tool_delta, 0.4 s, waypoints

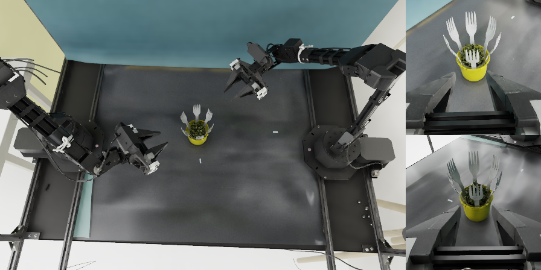R 88 767 447, -77 29 -57, -59 4 81, 36. L -132 763 284, 73 40 56, 60 3 -80, 37. Camera 951, 0 93 36, 100 0 0

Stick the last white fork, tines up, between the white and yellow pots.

done
